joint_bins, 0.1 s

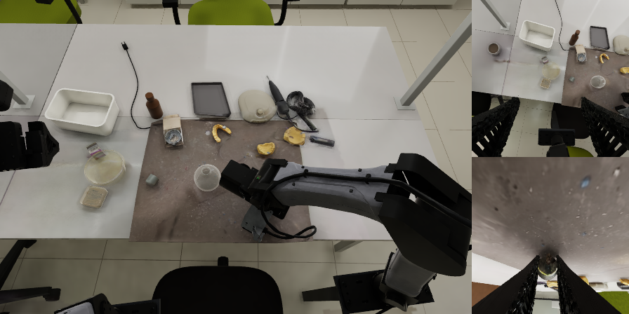R joints 53 109 66 -47 21 -91, 244 -91 14, 28 -23 -93, 60 80 -2, 27. L joints 13 77 100 -84 7 10, 275 356 313, 49 0 -87, 1 -100 1, 94. Camera 9 33 714, 47 -5 -88, -12 -99 0

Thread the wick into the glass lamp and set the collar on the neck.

128 128 129 127 128 128 55 128 128 128 128 128 128 255
